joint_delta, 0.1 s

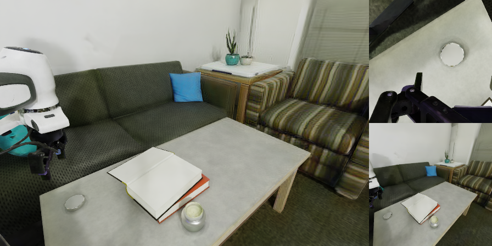R joints 23 47 9 -137 11 182 60, 342 243 190, -10 9 -99, 67 74 -1, 89. Camera 275 -344 574, 67 58 -46, 65 -76 -1

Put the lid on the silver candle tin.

R519640488622507527511501
